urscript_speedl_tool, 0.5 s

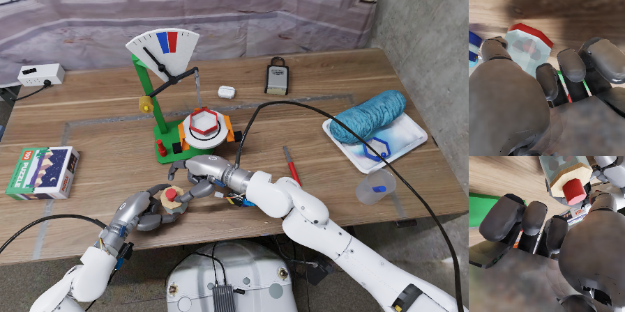R -151 674 292, -65 72 -24, 35 0 -94, 49, tips -49 -136 238, -47 -197 238, -14 -136 142, 7 -136 145, 23 -142 130. L -178 760 281, 70 67 26, -35 0 94, 59, tips -43 130 233, -43 205 234, -12 139 144, 10 141 147, 28 145 133. Camera 788, 0 86 50, 100 0 0

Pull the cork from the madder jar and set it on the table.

speedl(in_tool([0.003, -0.003, 0.036, -0.01, 0.00, -0.01]), a=5) # right
rq_move(125) # right
set_thumb([0.000, 0.000, 0.000]) # right
set_index([0.000, 0.000, 0.000]) # right
set_middle([0.000, 0.000, 0.000]) # right
set_ring([0.000, 0.000, 0.000]) # right
set_little([0.000, 0.000, 0.000]) # right
speedl(in_tool([0.000, 0.000, 0.000, 0.00, 0.00, 0.00]), a=5) # left
rq_move(212) # left
set_thumb([0.000, 0.000, 0.000]) # left
set_index([0.000, 0.000, 0.000]) # left
set_middle([0.000, 0.000, 0.000]) # left
set_ring([0.000, 0.000, 0.000]) # left
set_little([0.000, 0.000, 0.000]) # left
